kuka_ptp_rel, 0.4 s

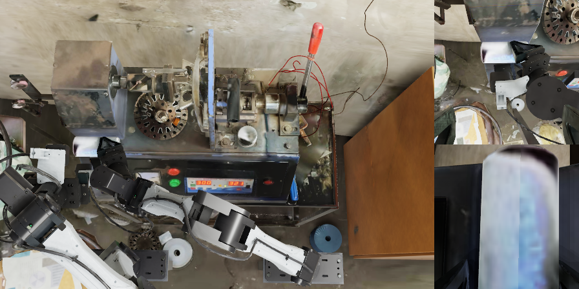R joints 68 139 92 10 30 -53, 303 304 30, 72 47 -51, 57 2 82, 66. L joints 47 61 78 -83 25 42, 188 329 274, 56 -2 -83, 0 -100 2, 83. Camera 6 -4 1342, 24 0 -97, 2 -100 0

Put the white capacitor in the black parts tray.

R: PTP_REL {A1 0.28, A2 -0.03, A3 0.17, A4 0.14, A5 0.42, A6 0.21}
R: GRIP(25.2)
L: GRIP(84.2)
